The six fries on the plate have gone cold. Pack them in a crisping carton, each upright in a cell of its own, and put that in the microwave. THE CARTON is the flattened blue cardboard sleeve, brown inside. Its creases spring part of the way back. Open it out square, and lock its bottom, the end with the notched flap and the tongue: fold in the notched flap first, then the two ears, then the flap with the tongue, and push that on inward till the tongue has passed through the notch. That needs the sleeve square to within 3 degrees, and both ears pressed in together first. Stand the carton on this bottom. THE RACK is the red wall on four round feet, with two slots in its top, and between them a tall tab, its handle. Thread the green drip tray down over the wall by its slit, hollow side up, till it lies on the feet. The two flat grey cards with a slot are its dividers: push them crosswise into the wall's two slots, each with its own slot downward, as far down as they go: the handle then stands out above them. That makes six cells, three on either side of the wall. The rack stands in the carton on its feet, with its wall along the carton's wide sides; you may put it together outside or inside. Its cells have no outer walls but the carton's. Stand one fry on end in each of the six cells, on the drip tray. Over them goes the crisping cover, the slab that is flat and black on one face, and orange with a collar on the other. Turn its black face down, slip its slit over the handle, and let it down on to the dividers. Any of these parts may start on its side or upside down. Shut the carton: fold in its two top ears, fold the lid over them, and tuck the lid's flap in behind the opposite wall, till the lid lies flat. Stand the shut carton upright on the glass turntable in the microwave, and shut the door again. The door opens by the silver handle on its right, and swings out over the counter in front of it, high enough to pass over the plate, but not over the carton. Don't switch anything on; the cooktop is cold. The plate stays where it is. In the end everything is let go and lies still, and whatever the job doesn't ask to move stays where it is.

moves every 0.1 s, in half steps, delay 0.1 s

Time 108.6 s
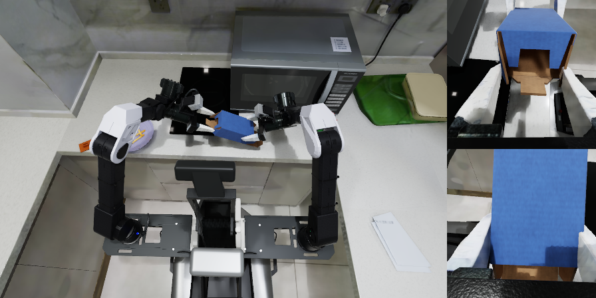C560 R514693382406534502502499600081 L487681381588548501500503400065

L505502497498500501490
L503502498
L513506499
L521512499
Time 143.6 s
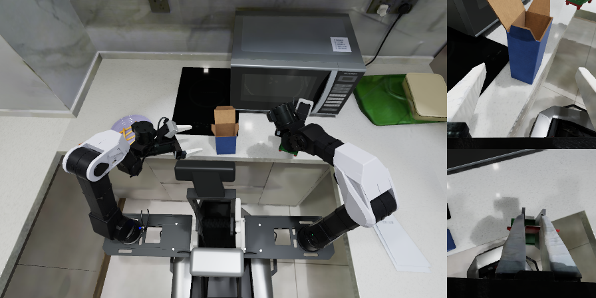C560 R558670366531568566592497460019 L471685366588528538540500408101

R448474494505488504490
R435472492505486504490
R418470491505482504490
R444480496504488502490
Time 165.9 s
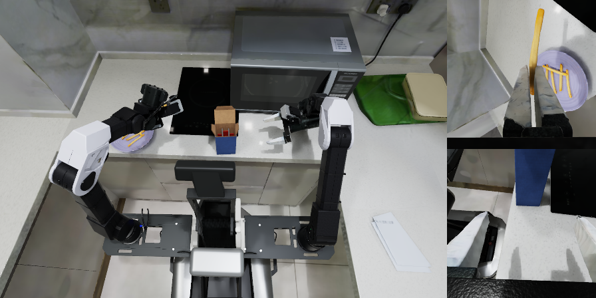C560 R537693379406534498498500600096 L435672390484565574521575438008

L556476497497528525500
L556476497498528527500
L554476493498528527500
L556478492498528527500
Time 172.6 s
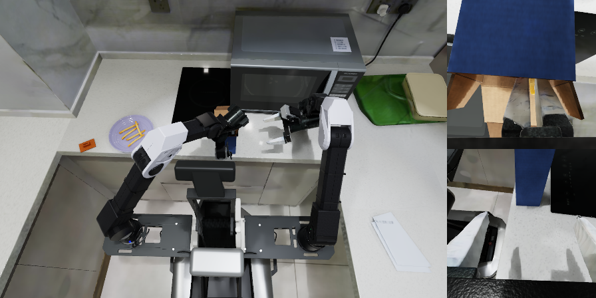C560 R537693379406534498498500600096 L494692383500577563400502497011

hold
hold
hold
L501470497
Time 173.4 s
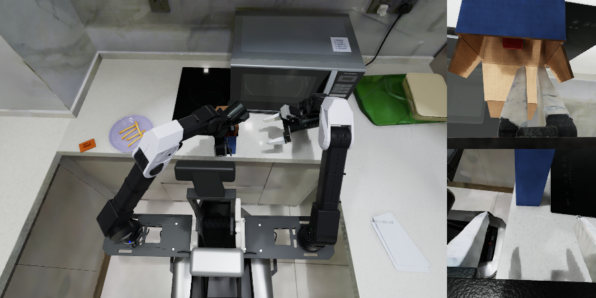C560 R537693379406534498498500600096 L492685381498579562400502495013

L456472493494478474500
L440500501492472475500
L438506502490472476500
L440508501490474476500
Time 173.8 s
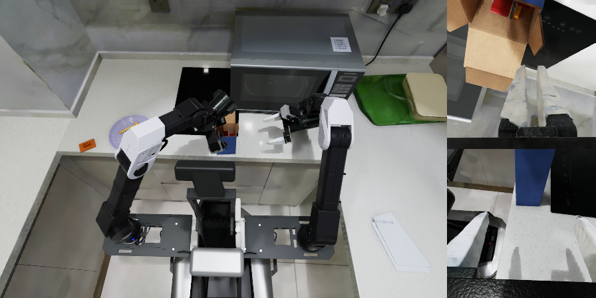C560 R537693379406534498498500600096 L484677379503582557405520477013

L440506501492474475500
L440506501491474473500
L439508499492474475500
L440508501492472475505
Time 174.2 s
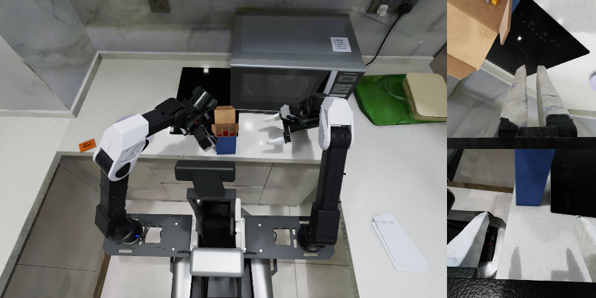C560 R537693379406534498498500600096 L475679379508585553414533460013

L442510500492472475505
L440510501492472475500
L439510499492474475500
L440510501492474475500
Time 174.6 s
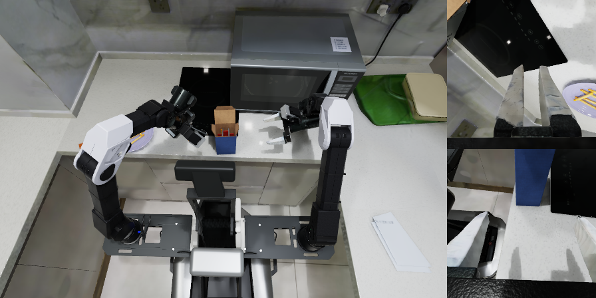C560 R537693379406534498498500600096 L462682379515586549434545440017

L440512501491472473500
L440514501492472475500
L440514501492472475500
L442514500492472475500
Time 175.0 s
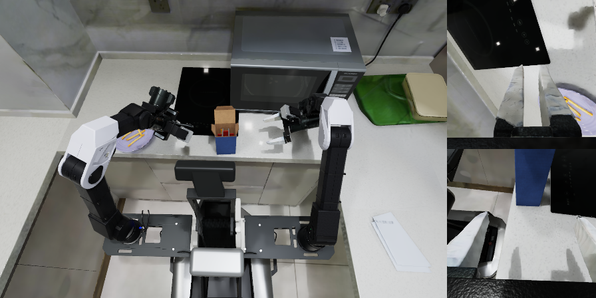C560 R537693379406534498498500600096 L451685380522586546457551426017

L440516501492472475500
L440516501492472475500
L440516501492472475500
L440518501492472475500
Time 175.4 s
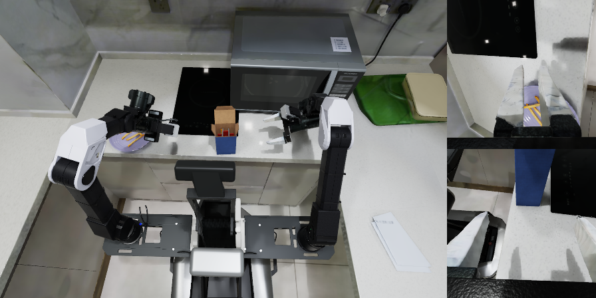C560 R537693379406534498498500600096 L441688380530584546483552416017

L440518501492472475500
L440520501492472475500
L440522501489472474500
L442524500489472474500
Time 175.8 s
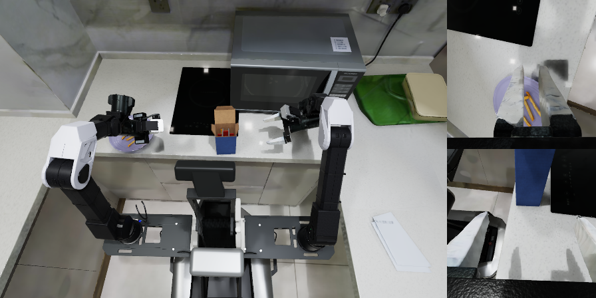C560 R537693379406534498498500600096 L430691380537580547509547412017

L440526501490472476500
L440528501490472476500
L440528501489472474500
L442528500489472474500
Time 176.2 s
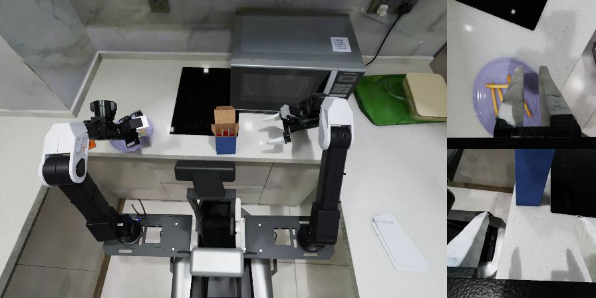C560 R537693379406534498498500600096 L419695380543576549534537414017

L440528501489472474500
L442530500490472476500
L440532501490472476500
L446530500490474476500
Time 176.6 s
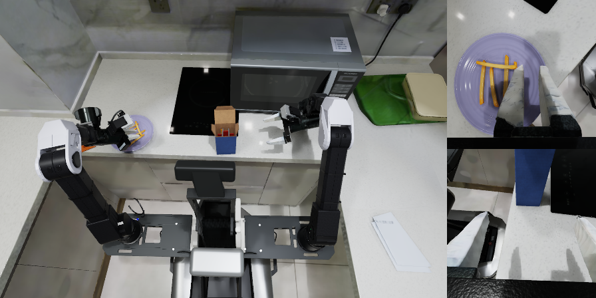C560 R537693379406534498498500600096 L408700381547571553556522420017

L453526500492478479500
L463522501494482482500
L479512501498490492500
L484512500497494495500
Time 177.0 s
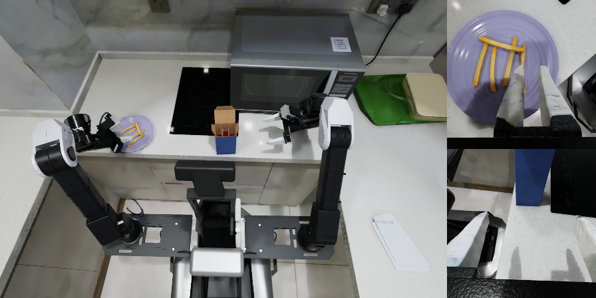C560 R537693379406534498498500600096 L400705381548567556569510429017

L484510500498492492500
L481514500497492490500
L484510500499494494500
L487510501497494495500
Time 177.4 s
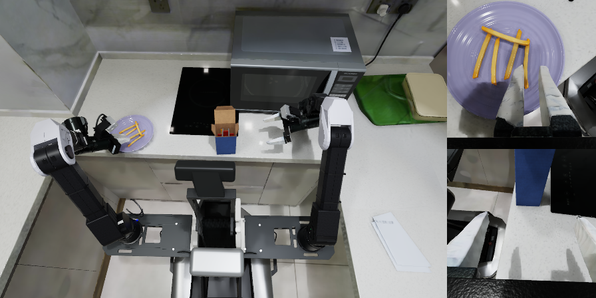C560 R537693379406534498498500600096 L397707381549566557573504432017

L487508501499494494500
L487508501499494494500
L488508500498494497500
L494504501
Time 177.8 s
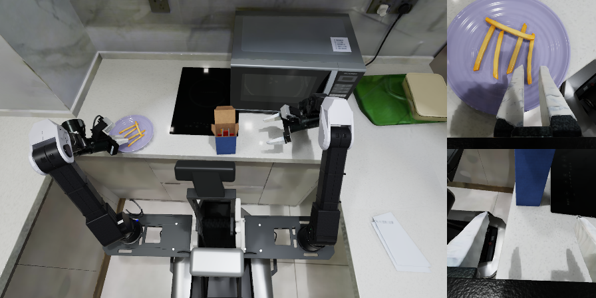C560 R537693379406534498498500600096 L394708381549565558576500435017

hold
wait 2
L505520504
L510534508
L514540503
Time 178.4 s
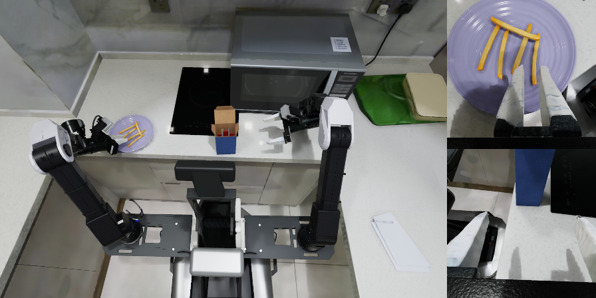C560 R537693379406534498498500600096 L394710382549564560577501436017

L513534502
L508526502
L507524500499500498500
L507520500
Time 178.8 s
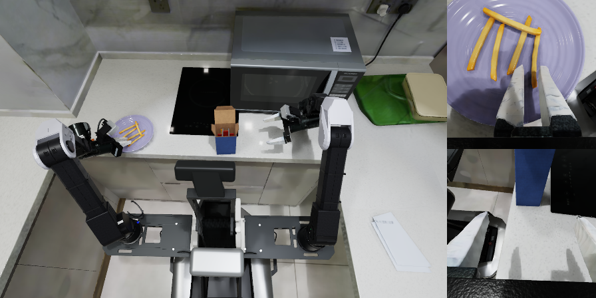C560 R537693379406534498498500600096 L395716383549564559577500436017

L506514499
L506512499
L504514500
L503518498
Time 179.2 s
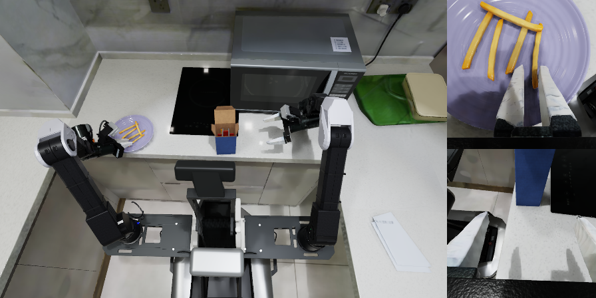C560 R537693379406534498498500600096 L395718383549564560577500437017

L505514497
L503508498498500501488
L504502500500500500488
L504502500
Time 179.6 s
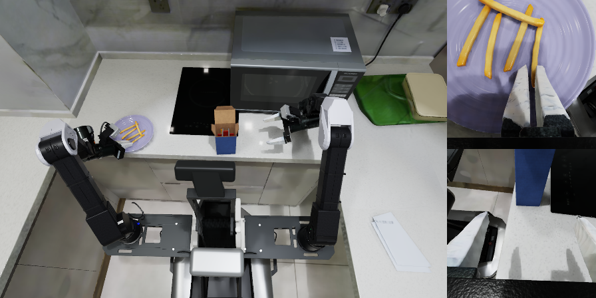C560 R537693379406534498498500600096 L395720383549564559578499437008

L504502500
L504502500
hold
L502500499500500500506
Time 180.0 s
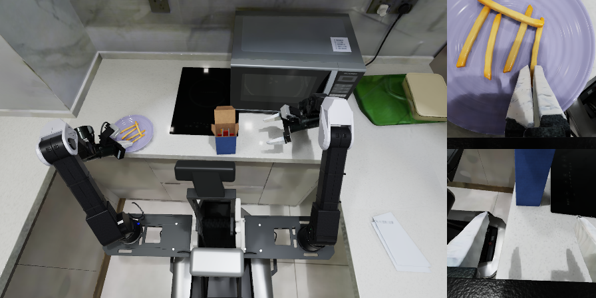C560 R537693379406534498498500600096 L395721383549564559578500437006

hold
hold
hold
L502482496501500502500
L505464492504500502500
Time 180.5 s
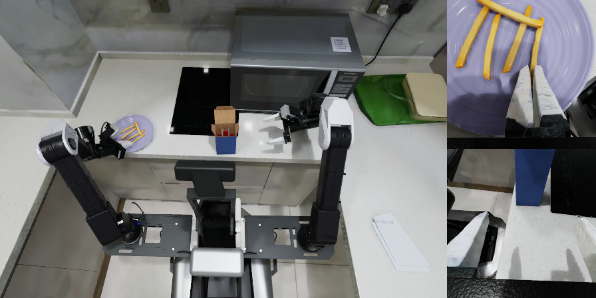C560 R537693379406534498498500600096 L396721383549564559578499437006

L509436495506504506500
L511416498505506509500
L528410504511514519500
L544410504516522527500
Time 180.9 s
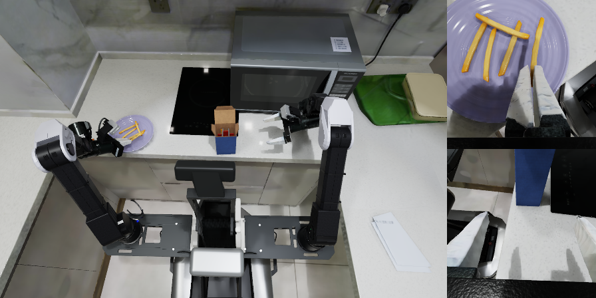C560 R537693379406534498498500600096 L397712381549565558577500436006

L556422499516526530500
L554428500516524530500
L556436499515524529500
L556438499516526527500
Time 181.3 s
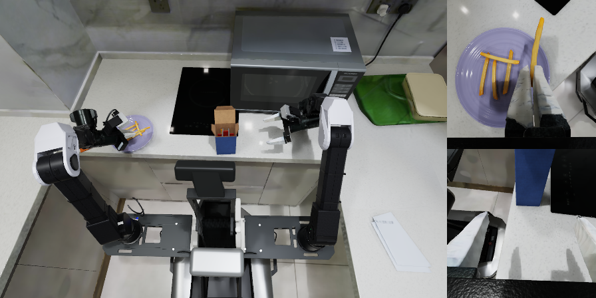C560 R537693379406534498498500600096 L406698381544569557564521426006

L557442498516526527500
L556442499516526530500
L557444498516526530500
L557446498515526529500
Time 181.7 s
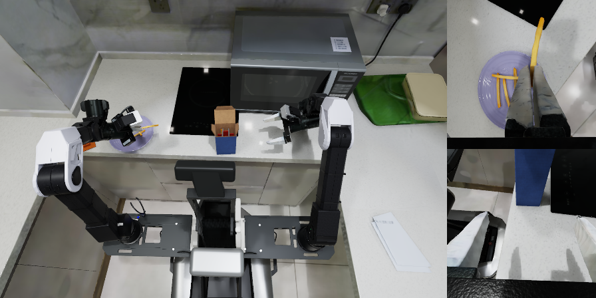C560 R537693379406534498498500600096 L418687380538573556541541418006

L559450497515526529500
L557450498516526527500
L559452497516526527500
L559454497514526527500
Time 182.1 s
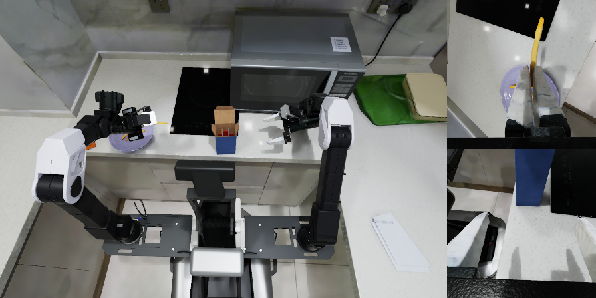C560 R537693379406534498498500600096 L429679379533576556517554418006

L561456496514526527500
L559458497515526529500
L559460497515526529500
L559462497515526526500
